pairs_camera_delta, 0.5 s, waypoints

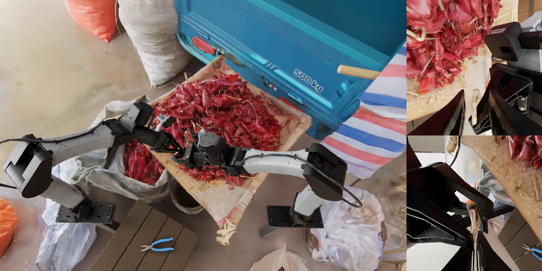R -98 81 856, -89 6 45, 41 54 74, 7. L -94 50 871, 85 40 35, 44 -17 -88, 30. Camera 1428, 3 -50 -87

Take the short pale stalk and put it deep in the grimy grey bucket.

R: grip=-3 | L: position x=-1 y=+1 z=+2 rotation rx=-0.3 ry=-0.5 rz=+0.1 grip=-10
